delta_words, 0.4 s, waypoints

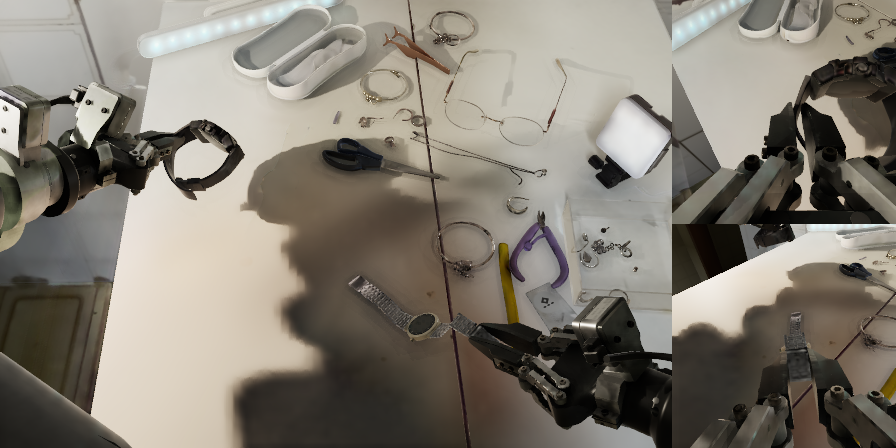R 135 630 344, -69 42 59, 65 0 76, 17. L -179 640 596, 47 50 73, 84 0 -54, 8. Camera 715, 0 80 60, 100 0 0

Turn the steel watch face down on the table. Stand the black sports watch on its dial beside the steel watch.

R up 9 away 3 cw 1 close 17 L right 2 up 1 near 2 tipaway 1 cw 2 tipleft 1 close 8
